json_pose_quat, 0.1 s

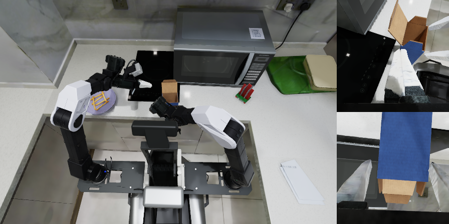R 312 -19 125, 73 4 -68, -8 100 -2, 86. L 372 92 219, 24 -83 -50, -96 -28 1, 0. Camera -147 -36 888, 49 3 -87, 4 -100 -2
{"right": {"position": [0.312, -0.019, 0.125], "rotation": [0.400, -0.041, 0.916, 0.006], "gripper": 0.086}, "left": {"position": [0.372, 0.092, 0.219], "rotation": [0.300, 0.695, -0.519, 0.397], "gripper": 0.000}}

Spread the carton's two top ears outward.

{"right": {"position": [0.314, -0.016, 0.160], "rotation": [0.390, -0.040, 0.920, 0.012], "gripper": 0.063}}
